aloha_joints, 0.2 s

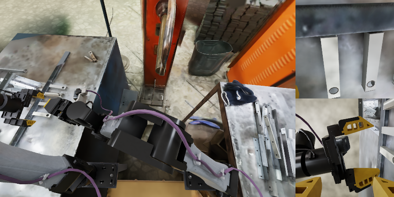R joints 68 141 83 55 -4 90, 225 375 105, 30 95 -3, -1 -3 -100, 47. L joints 54 107 74 -52 11 -31, 238 495 51, 20 -4 -98, 97 -11 21, 92. Camera 48 7 539, 45 2 -89, 2 -100 -1
[0.934, 1.867, 1.289, -0.902, 0.191, -0.533, 0.99, 1.195, 2.453, 1.452, 0.969, -0.071, 1.574, 0.51]

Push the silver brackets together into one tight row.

[0.927, 1.825, 1.275, -0.898, 0.187, -0.546, 1.00, 1.195, 2.453, 1.452, 0.969, -0.071, 1.574, 0.51]
